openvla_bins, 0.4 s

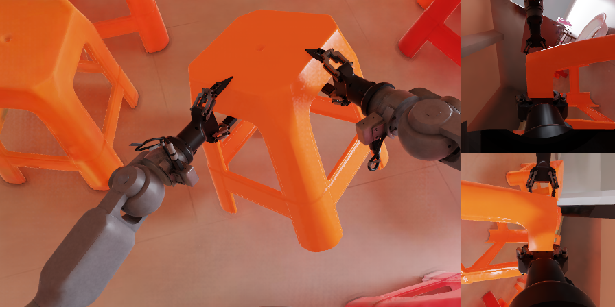R 173 -184 883, -50 -49 71, -35 -64 -69, 80. L 10 -129 904, 62 -68 39, 28 65 71, 80. Camera 1251, 0 -43 -90

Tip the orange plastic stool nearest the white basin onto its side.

111 119 120 105 163 110 104 118 135 135 91 145 90 106
